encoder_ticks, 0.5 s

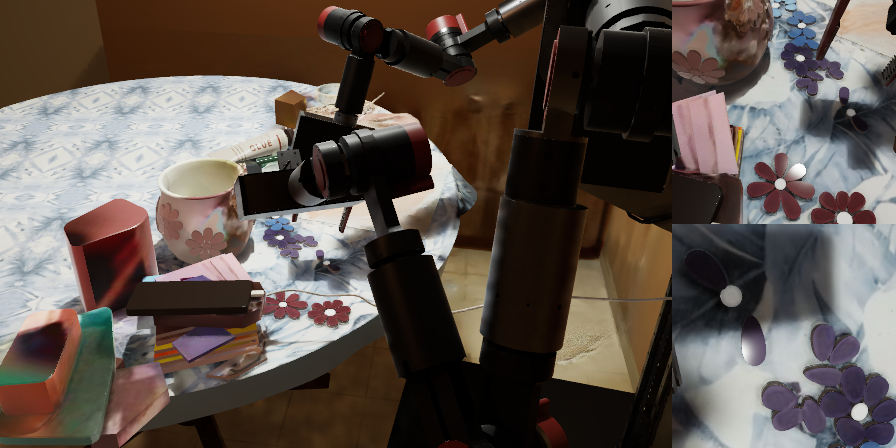R joints 146 -95 -138 -75 42 96 -54, 378 -2 77, 18 30 -94, 92 29 27, 70. L joints -91 -68 124 -145 -31 75 6, 366 171 207, 42 -71 -57, -86 -51 0, 70. Camera 80 914 666, 24 -81 -53, -96 -28 -1
3715,964,482,1191,2528,3135,1436,70,1015,1279,3460,396,1696,2902,2111,70

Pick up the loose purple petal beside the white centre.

3753,921,462,1282,2528,3165,1423,45,1015,1279,3460,396,1696,2902,2111,70
